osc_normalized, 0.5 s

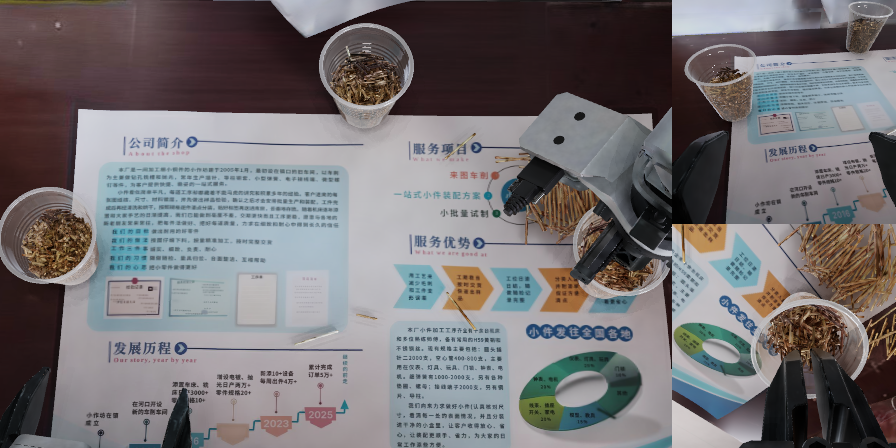R 259 -190 68, -2 -2 -100, 78 -63 0, 6. L 158 138 82, 92 -15 -35, -16 -99 1, 81. Camera 77 -2 742, 28 0 -96, 1 -100 0

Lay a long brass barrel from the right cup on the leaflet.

[-0.004, 0.003, -0.013, 0.000, 0.000, 0.000, 0.81, 0.000, 0.000, 0.000, 0.000, 0.000, 0.000, -1.00]
